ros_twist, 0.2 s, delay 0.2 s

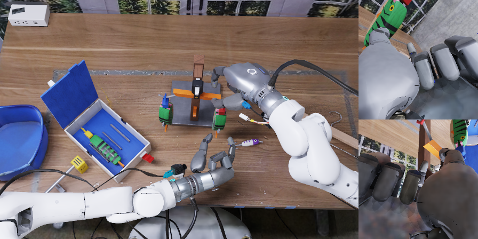R 506 -46 331, 13 32 -94, -99 6 -12, 28, tips -72 -142 226, -70 -179 227, -35 -148 128, -15 -150 123, 1 -156 118. L 442 -69 176, 97 -20 14, -21 -98 2, 43, tips -61 144 222, -60 196 222, -27 155 120, -5 155 118, 13 161 109. Camera 53 51 1195, 40 -1 -92, -1 -100 0

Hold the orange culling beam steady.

right_twist: {linear: {x: -0.002, y: -0.007, z: 0.020}, angular: {x: 0.00, y: 0.00, z: 0.00}}
right_gripper: {position: 0.030}
right_thumb: {thumb_x: 0.000, thumb_y: 0.000, thumb_z: 0.000}
right_index: {index_x: 0.000, index_y: 0.000, index_z: 0.000}
right_middle: {middle_x: 0.000, middle_y: 0.000, middle_z: 0.000}
right_ring: {ring_x: 0.000, ring_y: 0.000, ring_z: 0.000}
right_little: {little_x: 0.000, little_y: 0.000, little_z: 0.000}
left_twist: {linear: {x: -0.016, y: 0.005, z: -0.002}, angular: {x: 0.00, y: 0.00, z: 0.00}}
left_gripper: {position: 0.046}
left_thumb: {thumb_x: 0.000, thumb_y: 0.000, thumb_z: 0.000}
left_index: {index_x: 0.000, index_y: 0.000, index_z: 0.000}
left_middle: {middle_x: 0.000, middle_y: 0.000, middle_z: 0.000}
left_ring: {ring_x: 0.000, ring_y: 0.000, ring_z: 0.000}
left_little: {little_x: 0.000, little_y: 0.000, little_z: 0.000}
